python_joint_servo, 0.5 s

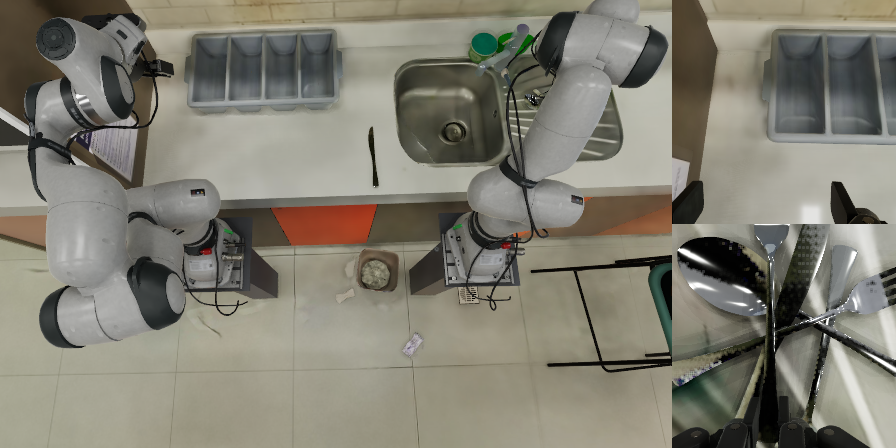R joints -12 33 -20 -121 23 151 70, 476 -730 8, 0 0 -100, -87 50 0, 17. L joints 9 -63 3 -164 -3 127 11, 343 477 381, 45 0 -89, 2 -100 1, 89. Camera -291 13 1241, 26 1 -96, -2 -100 -1
right.servo_j([-0.206, 0.580, -0.348, -2.118, 0.408, 2.636, 1.223])
right.gripper.move(0.017)
left.servo_j([0.159, -1.108, 0.054, -2.856, -0.049, 2.210, 0.183])
left.gripper.move(0.089)

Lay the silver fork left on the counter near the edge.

right.servo_j([-0.148, 0.431, -0.427, -2.148, 0.312, 2.522, 1.288])
right.gripper.move(0.000)
